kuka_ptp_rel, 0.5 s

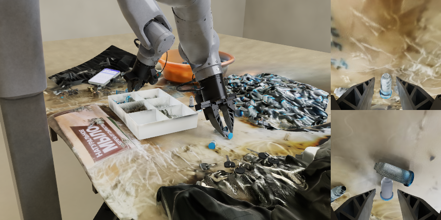R joints -16 -62 -27 -67 -7 46 66, 448 -283 19, 5 -50 -87, 100 9 0, 27. L joints -1 -102 80 -60 -92 48 -36, 401 175 15, -13 48 -87, -96 -26 0, 28. Camera -125 -849 396, 51 77 -37, 83 -55 0

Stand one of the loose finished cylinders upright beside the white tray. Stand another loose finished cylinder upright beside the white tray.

R: PTP_REL {A1 -0.31, A2 -0.40, A3 0.10, A4 0.75, A5 0.11, A6 -0.05, A7 -0.08}
R: GRIP(0.0)
L: PTP_REL {A1 0.20, A2 -0.25, A3 0.40, A4 0.25, A5 -0.16, A6 -0.24, A7 -0.14}
L: GRIP(0.0)
